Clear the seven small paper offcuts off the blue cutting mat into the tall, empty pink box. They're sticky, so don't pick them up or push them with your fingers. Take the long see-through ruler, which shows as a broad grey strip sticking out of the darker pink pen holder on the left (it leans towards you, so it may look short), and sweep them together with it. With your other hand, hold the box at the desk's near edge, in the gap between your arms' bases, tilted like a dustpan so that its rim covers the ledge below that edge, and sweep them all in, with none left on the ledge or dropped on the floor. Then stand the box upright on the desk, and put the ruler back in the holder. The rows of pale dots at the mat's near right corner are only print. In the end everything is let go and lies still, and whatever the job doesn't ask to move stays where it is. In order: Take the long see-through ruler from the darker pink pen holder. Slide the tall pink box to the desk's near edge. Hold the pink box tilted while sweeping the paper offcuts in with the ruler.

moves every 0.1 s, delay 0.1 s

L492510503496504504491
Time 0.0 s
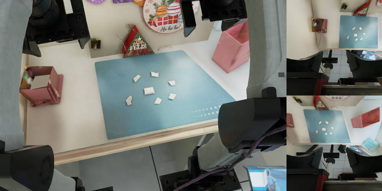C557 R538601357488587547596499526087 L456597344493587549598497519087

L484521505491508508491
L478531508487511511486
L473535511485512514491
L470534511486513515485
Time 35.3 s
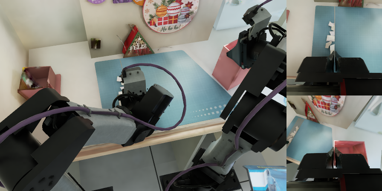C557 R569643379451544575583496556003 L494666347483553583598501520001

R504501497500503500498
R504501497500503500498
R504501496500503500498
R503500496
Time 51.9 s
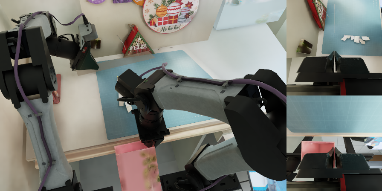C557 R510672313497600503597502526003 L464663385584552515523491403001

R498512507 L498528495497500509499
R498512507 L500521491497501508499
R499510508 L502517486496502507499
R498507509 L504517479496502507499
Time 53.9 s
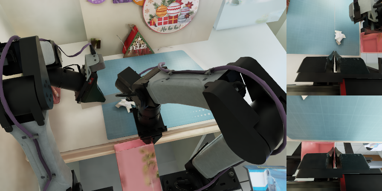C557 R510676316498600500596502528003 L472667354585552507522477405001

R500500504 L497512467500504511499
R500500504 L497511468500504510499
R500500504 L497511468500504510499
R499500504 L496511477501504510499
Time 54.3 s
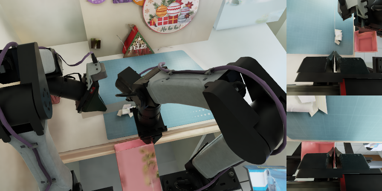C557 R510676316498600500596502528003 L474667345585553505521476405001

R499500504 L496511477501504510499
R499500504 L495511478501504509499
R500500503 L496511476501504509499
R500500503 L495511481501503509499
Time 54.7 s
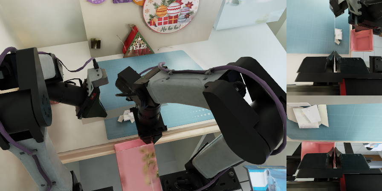C557 R510676316498600500596502528003 L474667340584554504521475405001

R500500503 L495510482501503508499
R500500503 L495510484501503508499
R500500503 L496510482501503508499
R500500503 L496510481501503508499
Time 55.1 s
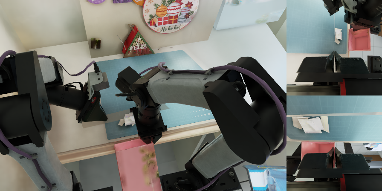C557 R510676316498600500596502528003 L475667338584554504521474406001

R499500503 L496510481501503508499
R500500503 L495510484501503508499
R500500503 L495510487501503508499
R499500503 L494510489501503508499
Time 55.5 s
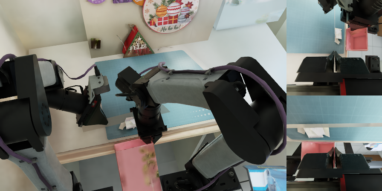C557 R510676316498600500596502528003 L475667335584554503521474406001

R499500503 L494510490502503508499
R499500503 L494510490502503508499
R500500503 L494510490502503508499
R500500503 L494509492501503507499
R500500503 L494509495500503507499
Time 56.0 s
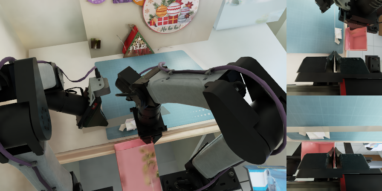C557 R510676316498600500596502528003 L476667333583555504520475405001

R499500503 L494509496500502506499
R499500503 L494509496500502506499
R500500503 L494508490499502506499
R500500503 L495508484498502506499
R499500503 L496509478495502505499
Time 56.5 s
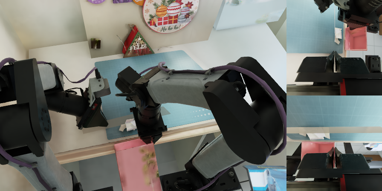C557 R510676316498600500596502528003 L476667333583555504520476405001

R500500503 L497509474493502505499
R499500503 L497508478493502504499
R499500503 L498509476490502503499
R499500502 L498509474488502503499
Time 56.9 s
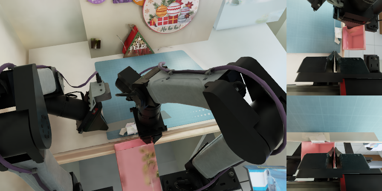C557 R510676316498600500596502528003 L476667330583556503520477405001

R499500503 L498509472486502502499
R500500502 L498509471485502502499
R499500503 L502505470482501498499
R499500503 L505501470480499494499
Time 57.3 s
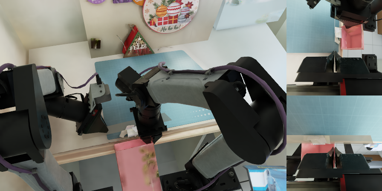C557 R510676316498600500596502528003 L476667328583556501519474405001

R500500502 L504501474482499494499
R500500502 L503501480486500496499
R499500502 L502501485491501498499
R499500502 L501500489493500499499
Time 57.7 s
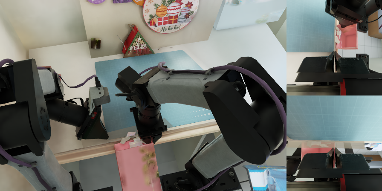C557 R510676316498600500596502528003 L477668323585553495518463409001

R500500502 L502499491494500498499
R500500502 L502499491494500498499
R499500502 L502499492494500498499
R500500502 L501499495496499499499
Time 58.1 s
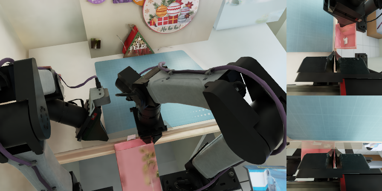C557 R510676316498600500596502528003 L477668322585552493518460410001

R500500502 L501498496497499499499
R499500502 L501498497
R499500502 L501497497
R500500502 L501498497
R500500502 L502498497
R500500502 L502498497
R499500502 L502498498
R499500502 L502498498
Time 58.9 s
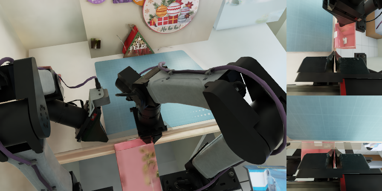C557 R510676316498600500596502528003 L476668322585552493518459411001

R499500502 L502498498
R500500502 L502498498
R499500502 L501498499
R499500503
R499500502
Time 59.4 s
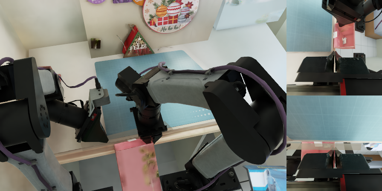C557 R510676316498600500596502528003 L477668321585552492518458411001

R499500502
R499500503
R499500503
R499500502
R499500502 L500501503
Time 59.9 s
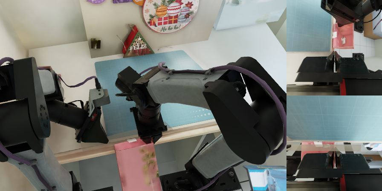C557 R510676316498600500596502528003 L477667320585551492518456412001

R499500503 L500501504
R499500502 L499501504
R500502501 L499503503
R500503499 L500504501
R501505497 L501505499
R501506496 L501506498
R501506496 L500506498
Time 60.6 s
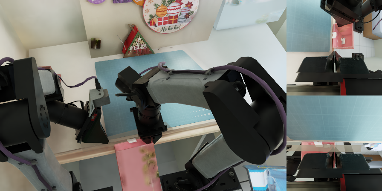C557 R510676316498600500596502527003 L477667320586551492518456412001

R501506496 L500505498
R501506497 L499505499
R501506497 L499505499
R501506497 L499505499
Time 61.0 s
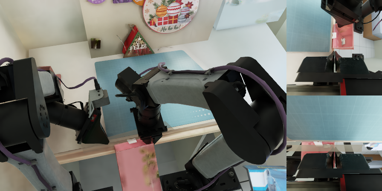C557 R510676316498600500596502527003 L477668320586550493519456412001

R501505497 L499504499
R500505497 L498504499
R500505497 L498504499
R500505498498500500497 L497503500499501501499
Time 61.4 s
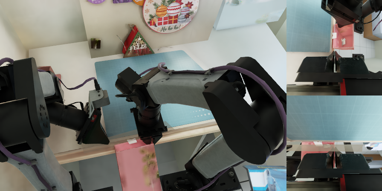C557 R510676316498600500596502527003 L477668320586550493519456412001

R499505498495500499497 L497502501496501500499
R498504498493500499497 L496502502493501500499
R498503499491499499497 L495501503491502499499
R497502499491499499497 L495499503490501499499
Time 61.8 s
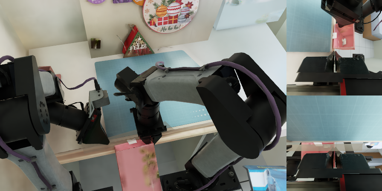C557 R510677315501600496597500526003 L477669320587549492518454413001

R496502500491498500497 L495497502490501499499
R496502500492498500497 L496496502491501499499
R496501501492498501497 L496496502491501498499
R496501501493499501497 L497496502491501498499
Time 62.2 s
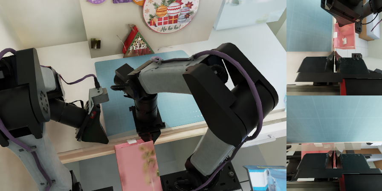C557 R510676316504599488597500526003 L476670321587548487517447417001

R495501501493499502497 L497496502491501498499
R495501501495499502497 L497495502494501499499
R495501501496498503497 L498495501495501499499
R496501500498499503497 L498496501497501500499
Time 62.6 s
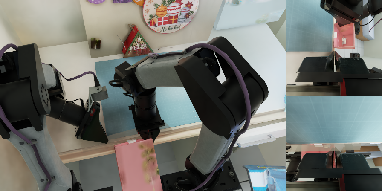C557 R510676316505598482597500526003 L476670322588546485516442420001

R496501500498499503497 L498496501497501499499
R496501500499499503497 L498496501497501499499
R496501500499498503497 L499496501
R496501500499498503497 L499497501
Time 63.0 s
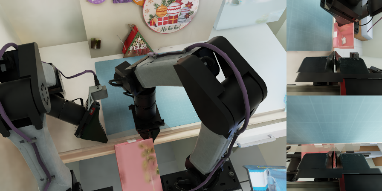C557 R510676316505598482597500525003 L476670322588545483516439422001

R496501500499498503497 L499498501
R496501500499499503497
R496501500499498503497
R496501500498498503497
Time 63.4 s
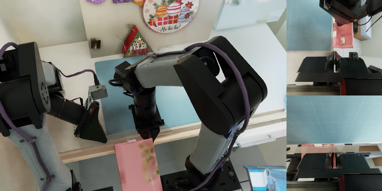C557 R510676316505598482597500525003 L476669321588545482515439422001

R496501500498498503497
R496501500499498503497
R496501499499498503497
R496502499499498503497
R497502499499497503497
R498503499499495503497
R498504499499494503497
R499505499499494503497
R499507499499494503497
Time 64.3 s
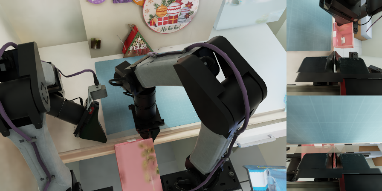C557 R510676316505598482597500526003 L475669322588545482515439422001

R499508500499494503497
R499508500499495503497
R499508500499495503497
R499508499499495502497
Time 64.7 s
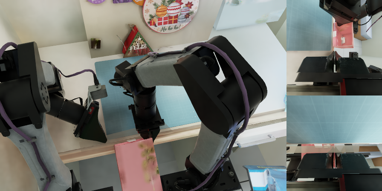C557 R510676316504598481596501526003 L475669322588545482515439422001

R499508500499495502497
R499508499499495502497
R499508499499495502497
R499508500500495502497
R499508500500495502497
R499507500500495502497 L498499504498500500499
R499505499500495502497 L495497508496501501499
R499504500500495502497 L488495508494501502499
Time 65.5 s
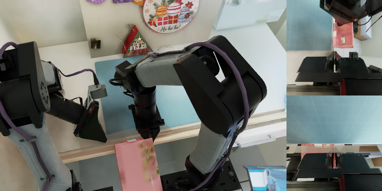C557 R510676316504598481596501527003 L475669323588545482515439422001

R499503500500495502497 L483493505493502503499
R499503500500495502497 L477492498492503505499
R499503500500495502497 L472492493492505507499
R499503500500496502497 L470490490493507508499
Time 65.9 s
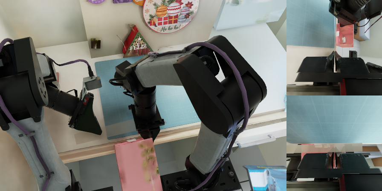C557 R510676316504598481596501527003 L470667327587545481517436425001

R499503500500495502497 L469488490494508510499
R499503500500495502497 L469485490496510512499
R499503500500495502497 L470483490498511513499
R499503500500495502497 L475479486503511516499
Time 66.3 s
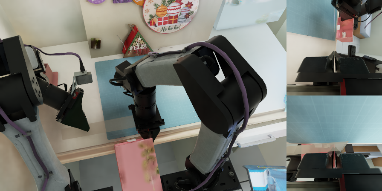C557 R510676316504598481596501527003 L462663328583551477519436426001

R499503500500496502497 L479474483508510518499
R499503499500496502497 L483469480513508520499
R499503500500495502497 L486468477515507521499
R499503500500495502497 L491481479508505515499
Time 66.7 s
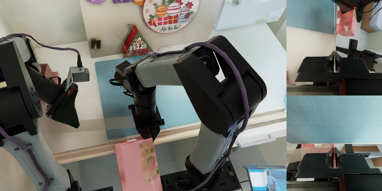C557 R510676316504598481596501527003 L457655327572566479523449417001

R499503500500495502497 L493485481507504514499
R499503500500495502497 L494488483506503513499
R499503500500495502497 L493488483508503514499
R499503499500496502497 L493490488507502512499
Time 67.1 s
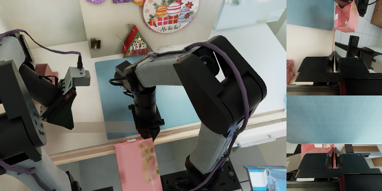C557 R510676316504598481596501527003 L456649323564575485525460412001

R499503500500496502497 L493493489505501511499
R499503500500495502497 L493496490504501510499
R499503500500495502497 L493496489504501510499
R499503499500495502497 L493494490505501511499
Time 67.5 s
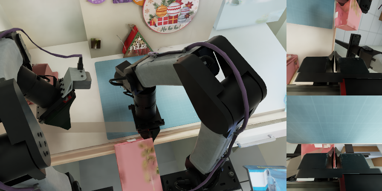C557 R510676316504598481596501527003 L455645321559580489526468409001

R499503500500496502497 L494494491505501511499
R499503500500495502497 L494495491505501511499
R499503500500495502497 L494497491504501510499
R499503500500495502497 L494500493502501508499
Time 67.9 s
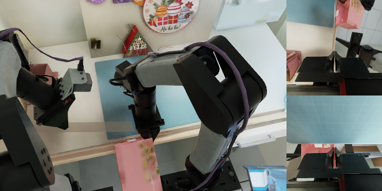C557 R510676316504598481596501527003 L454642320555583494528475407001

R499503500500496502497 L495502494501500507499
R499503500500496502497 L496503495500500506499
R499503499500495502497 L496503496500500506499
R499503500500495502497 L496503496500500506499
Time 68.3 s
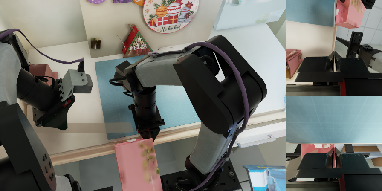C557 R510676316504598481596501527003 L454642319553584495528476407001

R499503500500495502497 L496502498501500505499
R499503500500495502497 L496502501502500504499
R499503500500496502497 L496501503502500502499
R499503500500496502497 L497502504
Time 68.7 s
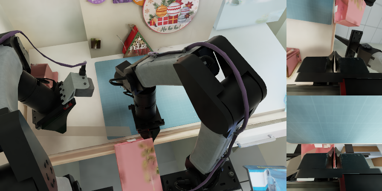C557 R510676316504598481596501527003 L454642317550586494529476407001

R499503500500495502497 L498502505
R499503500500495502497 L499501505
R499503500500495502497 L499501504
R499503499500496502497 L500501503
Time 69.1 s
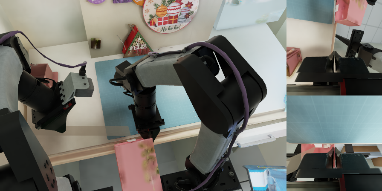C557 R510676316504598481596501527003 L453642317550587494529478407001

R499503499500496502497
R499503500500495502497
R499503500500495502497
R499503500500495502497
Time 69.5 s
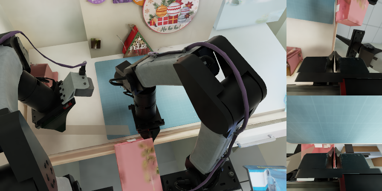C557 R510676316504598481596501527003 L453642318549587495529479407001

R499503500500496502497 L501502500500502500499
R499503500500496502497 L502503499499505500499
R499503500500495502497 L502505499499507500499
R499503499500495502497 L502505499499508501499
R499503500500495502497 L502506499499510501499
R499503500500496502497 L502505499499511502499
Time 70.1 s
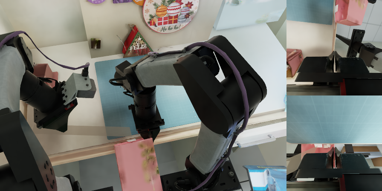C557 R510676316504598481596501527003 L454643318549587493525479405001

R499503500500496502497 L501505500498511502499
R499503500500495502497 L501505499498511502499
R499503500500495502497 L500504499498508502499
R499503500500495502497 L499503499499506501499
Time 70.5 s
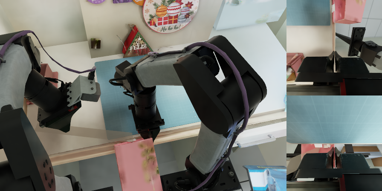C557 R510676316504598481596501527003 L456644318547588488516478404001

R499503500500496502497 L498502499499504501499
R499503500500496502497 L497502499499503501499
R499503499500496502497 L498502499499503501499
R499503500500495502497 L498502499
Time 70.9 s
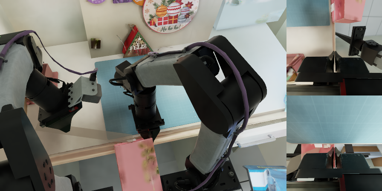C557 R510676316504598481596501527003 L456644318546588487514479403001

R499503500500495502497 L499501499
R499503500500495502497 L499501499
R499503500500496502497
R499503500500496502497
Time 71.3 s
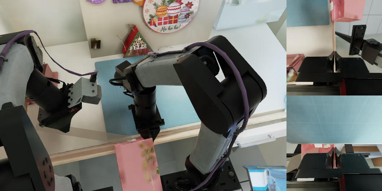C557 R510676316504598481596501527003 L455644318545588486512478403001

R499503500500496502497
R499503500500495502497
R499503500500495502497 L504503509500506497499
R499503500500495502497 L507507518501512495499
R499503499500496502497 L509509526502518493499
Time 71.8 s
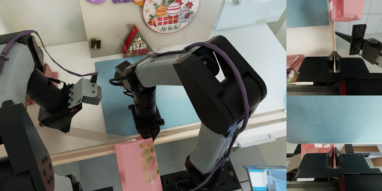C557 R510676316504598481596501527003 L456646318545587483509477403001

R499503500500496502497 L510507533505519492499
R499503500500496502497 L510506535507520491499
R499503500500495502497 L511506534507518491499
R499503500500495502497 L510503526507513492499
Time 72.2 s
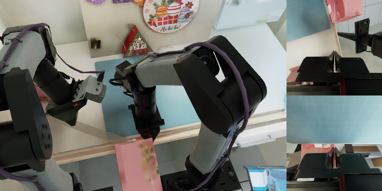C557 R510676316504598481596501527003 L458650326546584472487475404001

R499503500500496502497 L511502523506510492499
R499503499500496502497 L510501520505509492499
R499503500500495502497 L510501519505507493499
R499503500500495502497 L510502515503505493499
